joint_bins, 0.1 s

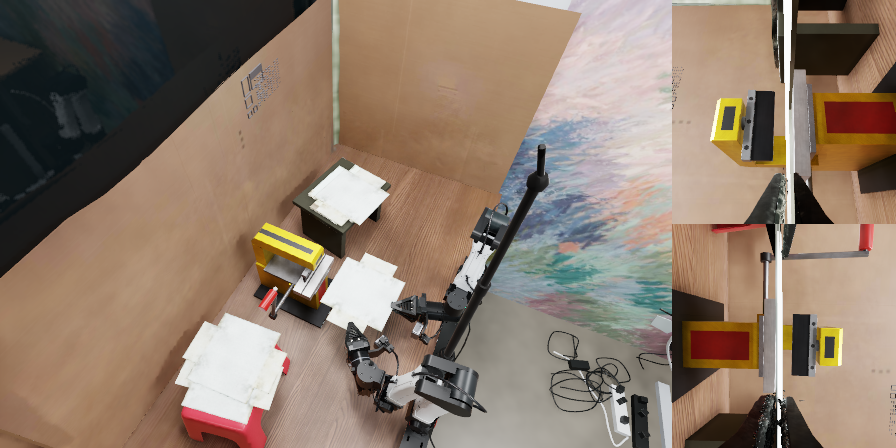R joints 84 83 14 64 65 -87, 193 8 194, 95 32 0, 0 2 100, 2. L joints 2 78 8 70 54 90, 285 125 191, 62 -78 0, -1 -1 -100, 3. Camera 106 617 1367, 26 -55 -79, -90 -43 0

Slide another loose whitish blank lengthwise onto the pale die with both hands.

122 131 128 135 118 124 0 129 133 132 129 129 128 0
